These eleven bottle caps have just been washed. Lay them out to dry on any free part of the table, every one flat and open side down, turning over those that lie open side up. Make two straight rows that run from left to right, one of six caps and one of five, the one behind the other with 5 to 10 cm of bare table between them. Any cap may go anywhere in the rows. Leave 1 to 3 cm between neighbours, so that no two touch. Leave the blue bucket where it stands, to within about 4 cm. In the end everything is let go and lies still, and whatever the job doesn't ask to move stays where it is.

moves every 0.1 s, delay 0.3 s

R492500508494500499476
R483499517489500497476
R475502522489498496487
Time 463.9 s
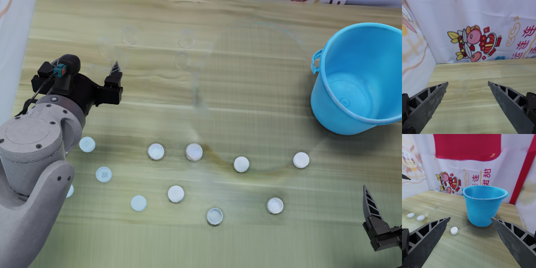C574 R579671280477529593597499525079e576619152 L453668333510556582599503486079e413653212

R473510523489498497500e515524518
R475513522490498497500e514528521
R479515520491498498500
R480522518490498498500
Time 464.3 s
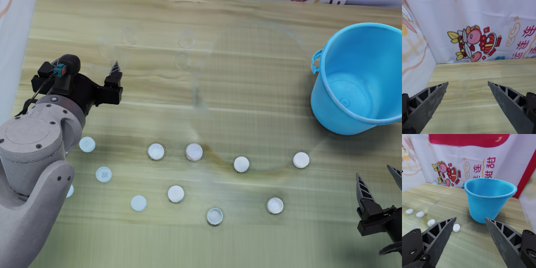C574 R572675286479548585597499524055e581623156 L453668333510556582599503486079e413653212

R481525517490499497500
R487514513495499498500
R488516511494499498500
R489528509489499497500
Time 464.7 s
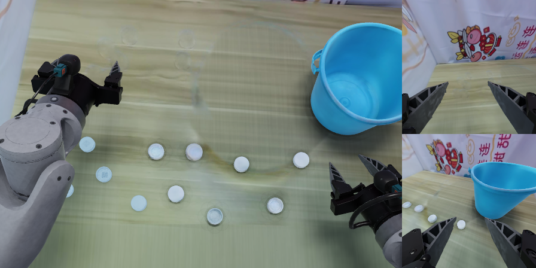C574 R566683292480560578597500525055e586632164 L453668333510556582599503486079e413653212

R487526511489498497500
R490524511490499497500
R491522510490500497500
R493520508491500498500
